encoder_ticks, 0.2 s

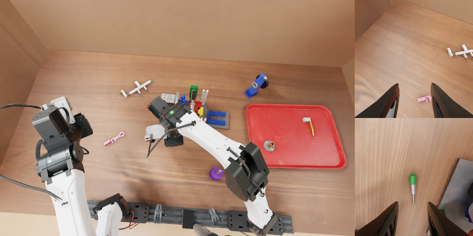R joints 49 125 107 -68 -2 -52, 283 85 88, 2 7 -100, 98 19 3, 36. L joints 28 57 57 -41 0 -1, 268 401 254, 66 37 -65, 50 -87 2, 40. Camera 36 57 868, 40 1 -92, 7 -100 2
2611,3469,3262,1275,2027,1458,36,2368,2700,2697,1587,2043,2041,40

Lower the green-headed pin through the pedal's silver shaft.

2610,3491,3278,1267,2013,1427,37,2368,2700,2697,1587,2043,2041,41
